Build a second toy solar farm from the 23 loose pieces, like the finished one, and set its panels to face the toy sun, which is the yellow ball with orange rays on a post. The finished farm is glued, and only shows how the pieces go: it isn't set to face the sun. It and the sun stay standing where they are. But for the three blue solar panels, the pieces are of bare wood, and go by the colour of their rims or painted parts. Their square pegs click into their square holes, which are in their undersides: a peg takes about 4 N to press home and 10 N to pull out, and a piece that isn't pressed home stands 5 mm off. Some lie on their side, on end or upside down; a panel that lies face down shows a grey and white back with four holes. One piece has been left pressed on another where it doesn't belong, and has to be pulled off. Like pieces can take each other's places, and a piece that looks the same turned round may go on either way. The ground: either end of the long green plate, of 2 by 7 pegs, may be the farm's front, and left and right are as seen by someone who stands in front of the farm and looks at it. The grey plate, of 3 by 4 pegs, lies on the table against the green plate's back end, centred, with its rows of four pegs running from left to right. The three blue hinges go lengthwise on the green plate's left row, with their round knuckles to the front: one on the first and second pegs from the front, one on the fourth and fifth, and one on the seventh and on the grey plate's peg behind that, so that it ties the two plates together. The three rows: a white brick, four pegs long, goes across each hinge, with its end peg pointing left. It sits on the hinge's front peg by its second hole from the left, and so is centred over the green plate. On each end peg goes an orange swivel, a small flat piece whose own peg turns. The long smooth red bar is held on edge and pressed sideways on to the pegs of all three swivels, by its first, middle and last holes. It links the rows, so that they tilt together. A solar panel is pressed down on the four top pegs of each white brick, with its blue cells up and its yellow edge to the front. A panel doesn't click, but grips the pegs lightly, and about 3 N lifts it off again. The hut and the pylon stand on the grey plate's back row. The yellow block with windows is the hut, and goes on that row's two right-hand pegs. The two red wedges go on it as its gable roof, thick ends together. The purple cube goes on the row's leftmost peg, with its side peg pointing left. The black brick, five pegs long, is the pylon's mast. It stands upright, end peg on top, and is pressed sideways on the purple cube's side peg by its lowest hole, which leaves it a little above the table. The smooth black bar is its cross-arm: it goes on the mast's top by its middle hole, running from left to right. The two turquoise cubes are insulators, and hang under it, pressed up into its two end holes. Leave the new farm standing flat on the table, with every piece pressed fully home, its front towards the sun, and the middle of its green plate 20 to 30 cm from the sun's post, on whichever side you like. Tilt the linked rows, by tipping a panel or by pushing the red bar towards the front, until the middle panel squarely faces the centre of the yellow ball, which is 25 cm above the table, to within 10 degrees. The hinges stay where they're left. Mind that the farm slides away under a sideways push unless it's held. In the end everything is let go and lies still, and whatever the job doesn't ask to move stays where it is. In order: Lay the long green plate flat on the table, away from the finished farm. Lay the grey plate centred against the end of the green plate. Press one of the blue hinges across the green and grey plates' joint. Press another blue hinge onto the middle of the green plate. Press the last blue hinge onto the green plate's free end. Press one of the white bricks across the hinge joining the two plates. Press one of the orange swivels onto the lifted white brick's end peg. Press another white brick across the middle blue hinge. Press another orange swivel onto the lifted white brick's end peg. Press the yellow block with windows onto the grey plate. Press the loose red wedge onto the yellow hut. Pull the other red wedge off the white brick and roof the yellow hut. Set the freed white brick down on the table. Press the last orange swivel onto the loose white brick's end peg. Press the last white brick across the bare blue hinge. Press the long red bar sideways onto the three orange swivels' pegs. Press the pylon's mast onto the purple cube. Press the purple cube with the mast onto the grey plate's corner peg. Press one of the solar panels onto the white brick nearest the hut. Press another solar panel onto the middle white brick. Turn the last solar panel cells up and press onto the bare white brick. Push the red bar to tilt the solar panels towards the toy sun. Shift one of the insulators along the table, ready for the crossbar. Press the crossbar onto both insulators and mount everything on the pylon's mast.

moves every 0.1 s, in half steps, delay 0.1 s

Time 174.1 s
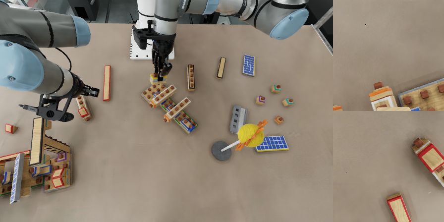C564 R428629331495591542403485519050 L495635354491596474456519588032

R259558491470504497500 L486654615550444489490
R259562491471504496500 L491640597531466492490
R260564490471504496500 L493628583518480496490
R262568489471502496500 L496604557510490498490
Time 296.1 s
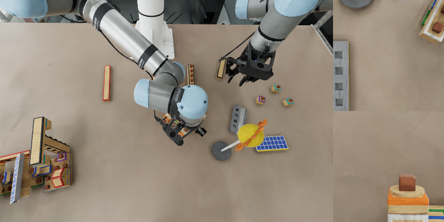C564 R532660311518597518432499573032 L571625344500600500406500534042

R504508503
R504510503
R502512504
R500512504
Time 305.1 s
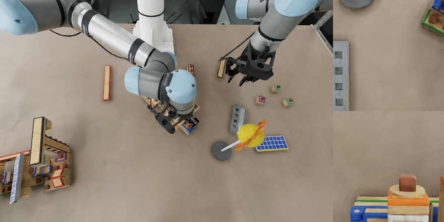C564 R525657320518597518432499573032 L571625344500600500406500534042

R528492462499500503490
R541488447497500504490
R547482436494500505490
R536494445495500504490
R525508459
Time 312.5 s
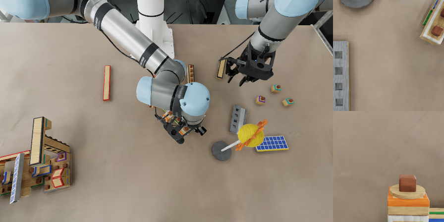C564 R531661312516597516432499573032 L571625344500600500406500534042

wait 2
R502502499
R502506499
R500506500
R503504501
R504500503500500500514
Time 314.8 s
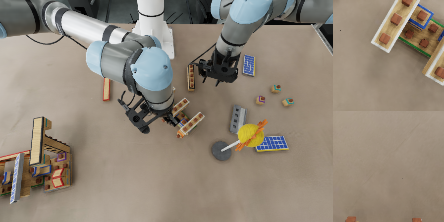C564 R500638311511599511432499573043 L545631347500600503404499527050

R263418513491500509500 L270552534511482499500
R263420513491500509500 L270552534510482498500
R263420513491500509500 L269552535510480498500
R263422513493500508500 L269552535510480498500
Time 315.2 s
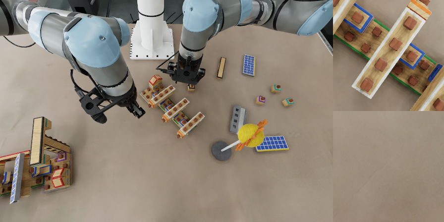C564 R472628312507599507432500573043 L518638351500600508402498520050

R264422515493500508500 L269552535513480498500
R265422514493500508500 L269552535513480498500
R268422515493500508500 L269554535513478498500
R283428515494500507500 L269554537513478498500
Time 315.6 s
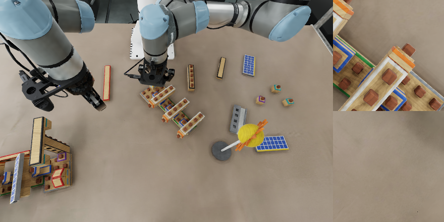C564 R444618313504600504432500573043 L491644354500599512401499512050

R298432514494500507500 L269554537513478498500
R327442514495500504500 L272554538513478500500
R352448511 L276556536513478500500
R387460510 L293554535513478500500
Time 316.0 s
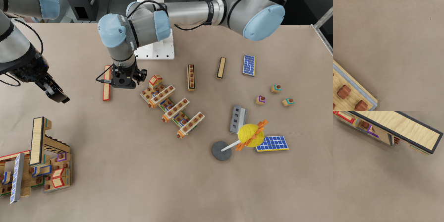C564 R420610315501600501432500573043 L464651358500598517400499502050

R412470506 L308552534513478498500
R443480505 L337546531511480499500
R464488504 L363542528511482499500
R479494503 L398536522509486500500
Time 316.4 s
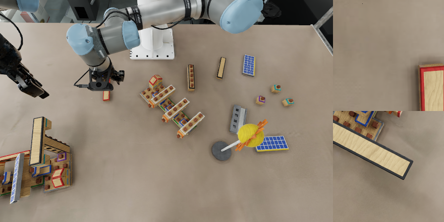C564 R409606316501600501432500573043 L440658362498597522400500493050

R487498502 L425532518506488499500
R492498502 L451522514504492500500
R495500503 L471514509503494501500
L483508506
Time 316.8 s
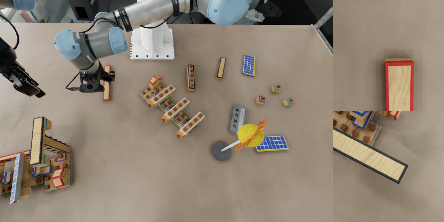C564 R407605316501600501432500573043 L430662364497597525401500488050

L491502504
L495500503
L496498502
L496498502
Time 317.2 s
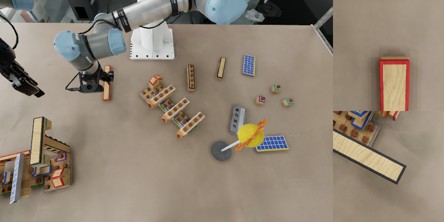C564 R407605316501600501432500573043 L429662364496597525401500487050

hold
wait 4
L501522506
L502544513
L500564518
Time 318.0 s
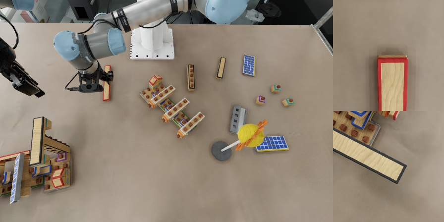C564 R407605316501600501432500573043 L429663365496597526401500487050

L499578521
L498574519
L499566516
L499546512
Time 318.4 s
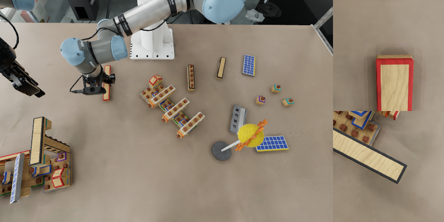C564 R407606316501600501432500573043 L429671367496597526401500487050

L501528506
L500516504
L501508502
L500504500
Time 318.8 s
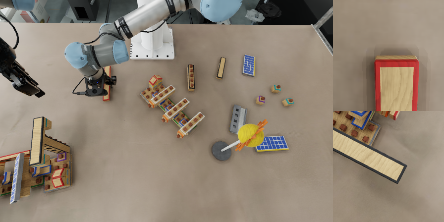C564 R407606316501600501432500573043 L428675368496597526401500487050

hold
hold
hold
L500500500499500498460
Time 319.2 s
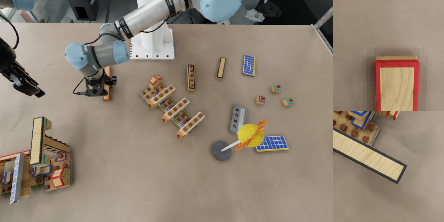C564 R407606316501600501432500573043 L428676368496597526401500487050

L500498500499500498460
L500498500499500498460
hold
L503500501500500500465
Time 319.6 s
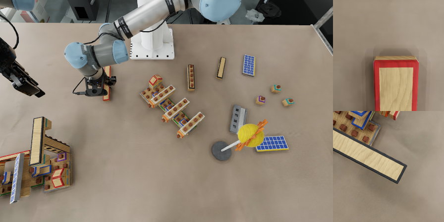C564 R407606316501600501432500573043 L428676368497597525401500487033

L500500500500500500469
L500500500500500500469
L500500500500500500469
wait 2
L500480500
L500458500
L508436498502504510490
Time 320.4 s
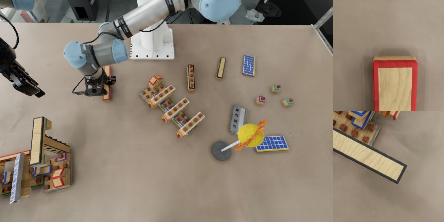C564 R407606316501600501432500573043 L428675369497597525401500487031

L519422493502508519490
L553402477501522544490
L587386465498534565490
R518504514496498500486 L623372452493548583490
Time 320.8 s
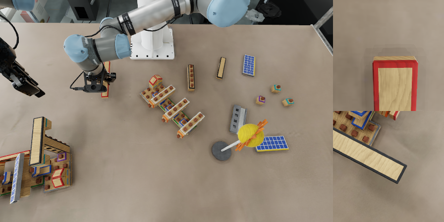C564 R407606316501600501432500573043 L430666368490596526401492491031

R535508528492494497486 L650362444488558592490
R573516556480488490486 L668358440482566593490
R606524583472480482490 L678356437478568593490
R636532608458472473494 L672366442473566584490
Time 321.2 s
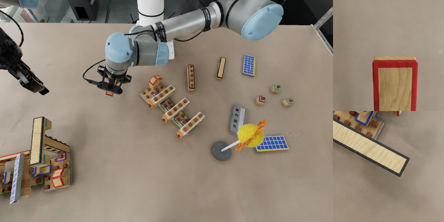C564 R411606319502600497430503571032 L446652361463588528410458512031

R658534626449466467500 L662376445473560573490
R675536638442460461500 L641394453475552559490
R683534647438458459500 L622408459478542546490
R687532650437456457500 L595430468482532533490
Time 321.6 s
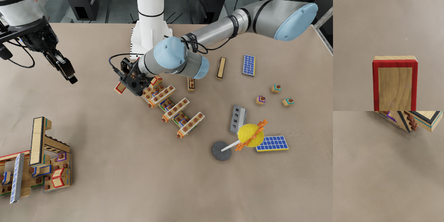C564 R428612332515597479423525558029 L464637355444576532434435538031

R688530652436456455500 L572446475487522524490
R674526643443460459500 L548464484492514515490
R661524634447464463500 L528478489494508510490
R636520617457472470500 L516486492496504506490
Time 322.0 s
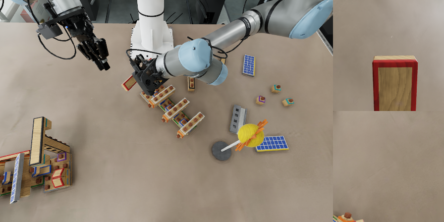C564 R450616349536584460420550533029 L474630352439572534446431548031

R614522601466478476500 L509492496
R586518579476484483500 L505494496
R566514559483490488500 L503496496
R543510539489494492500 L503498496
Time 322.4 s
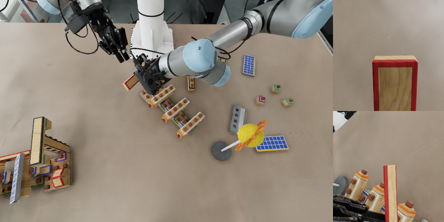C564 R464618362549572452424563516029 L475629351438571534448431550031

R527506525494496496500
R516504515
R511502508
R506500504
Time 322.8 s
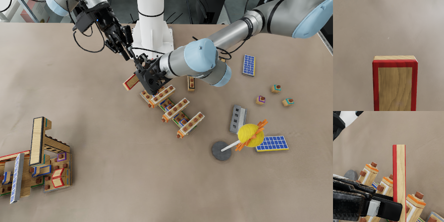C564 R468619365552570450425565513029 L475628351438571534448431550031

R504500503
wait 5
R512514501
R525526501
R543548502
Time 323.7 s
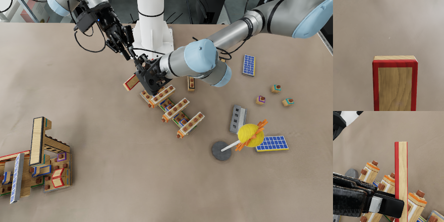C564 R469620366552570450425565512029 L475629351438571534448431550031

R559564503
R563568497
R562568490
R553560481
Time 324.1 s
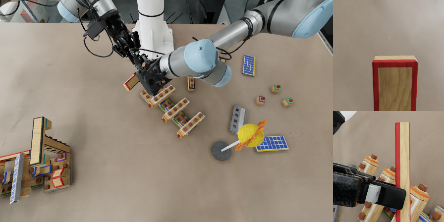C564 R475626366552570450425565512029 L475629351438571534448431550031

R544554477
R534542475
R526534476
R518522482
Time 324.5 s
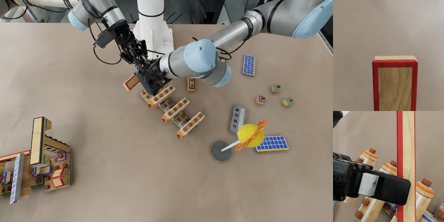C564 R481633364552570450425565512029 L475629351438571534448431550031

R512514488
R506508493
R502504495
hold
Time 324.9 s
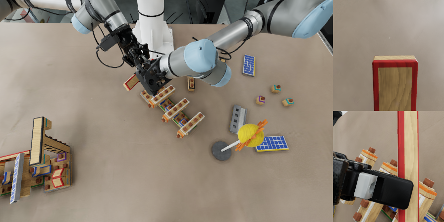C564 R483635362552570450425565512029 L475629351438571534448431550031

hold
R501500497500500500471
R499500498500500500471
R500500500500500500471
